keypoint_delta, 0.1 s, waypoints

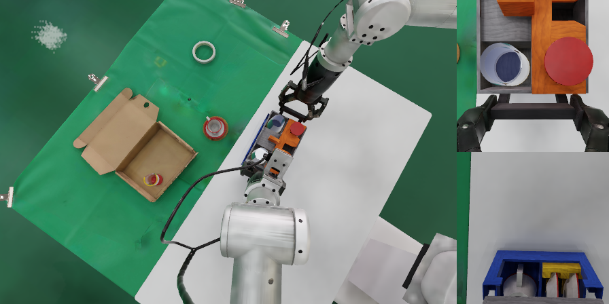R 206 702 230, -12 97 -23, 88 0 -47, 76. L 109 703 48, 17 94 30, 88 -1 -47, 76. Camera 886, 0 99 15, 100 0 0

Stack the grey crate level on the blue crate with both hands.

R500502501512499494488500508 L501500500488500506513500493
